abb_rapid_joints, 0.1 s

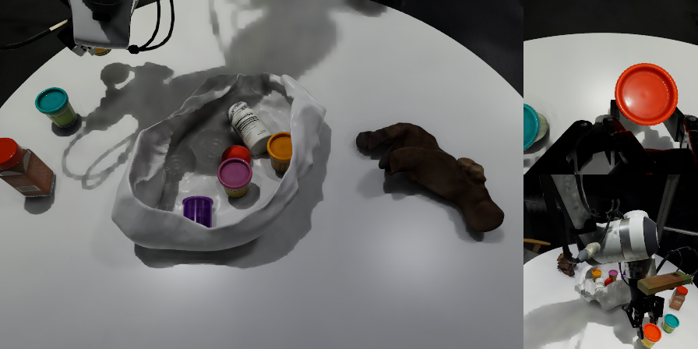R joints -6 43 -10 -108 -29 133 -43, 507 -225 81, -33 -39 -86, -79 61 3, 42. Camera 1008 52 563, -46 0 -89, -1 100 0
MoveAbsJ [-5.6,42.7,-9.7,-108.3,-28.6,133.3,-43.3], vmax, fine, tool0;
g_MoveTo 42.0;

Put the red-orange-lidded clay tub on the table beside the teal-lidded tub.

MoveAbsJ [-6.0,47.6,-9.8,-104.2,-27.6,135.0,-41.1], vmax, fine, tool0;
g_MoveTo 2.6;
